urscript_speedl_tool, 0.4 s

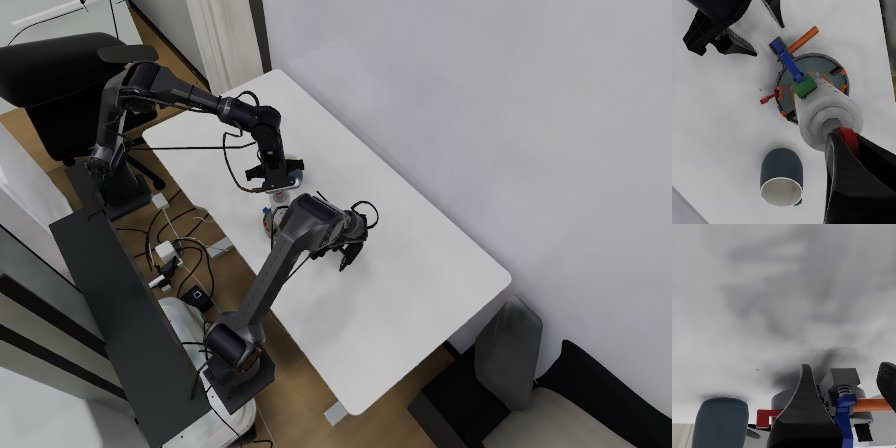R -55 1060 629, -48 82 32, -55 0 -84, 51. L -149 882 689, 0 100 0, -97 0 -26, 8. Camera 1095, 0 84 55, 100 0 0

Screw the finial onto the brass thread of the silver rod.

speedl(in_tool([0.000, 0.000, 0.000, 0.00, 0.00, 0.00]), a=5) # right
rq_move(122) # right
speedl(in_tool([-0.001, 0.001, 0.031, 0.00, 0.00, 0.00]), a=5) # left
rq_move(255) # left
